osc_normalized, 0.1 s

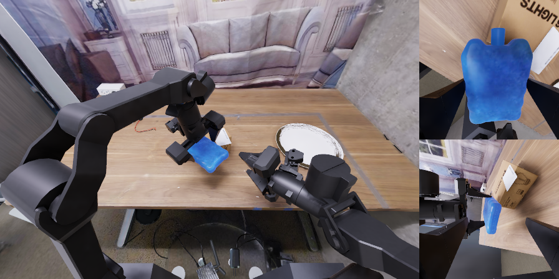R 268 -73 164, 70 67 -24, 2 -35 -94, 86. L 342 51 140, 9 -18 -98, 71 -68 19, 85. Camera 8 23 542, 69 1 -73, 0 -100 -1

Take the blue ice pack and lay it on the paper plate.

[-0.004, 0.009, -0.008, 0.024, 0.003, 0.003, -1.00, 0.003, -0.007, 0.000, -0.004, 0.001, 0.000, -0.54]
